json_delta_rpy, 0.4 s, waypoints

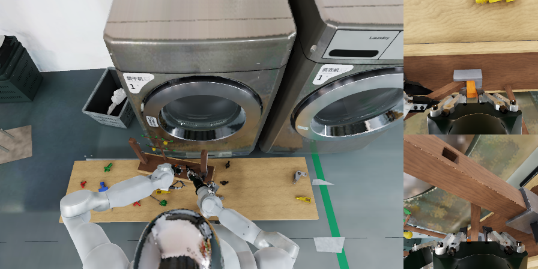R 515 48 209, 82 41 -40, -12 -56 -82, 28. L 530 116 199, 51 -12 -85, 22 98 -1, 15. Camera 41 -41 1491, 47 1 -88, -3 -100 -2

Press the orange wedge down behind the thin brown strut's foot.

{"right": {"position": {"x": 0.1, "y": -0.2, "z": 0.0}, "rotation": {"roll": 0.0, "pitch": 0.1, "yaw": 0.1}, "grip": 0.30}, "left": {"position": {"x": -3.2, "y": 1.7, "z": -4.4}, "rotation": {"roll": 0.4, "pitch": 0.7, "yaw": 0.0}, "grip": 0.30}}
